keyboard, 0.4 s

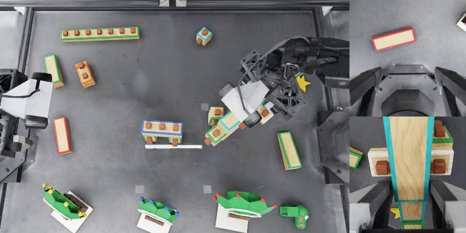R 196 671 244, 2 100 1, -63 1 78, 31. L -277 593 157, 13 99 -1, -1 -1 -100, 56. Camera 806, 0 96 29, 100 0 0

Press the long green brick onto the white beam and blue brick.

R> a3 f8 w4 x31
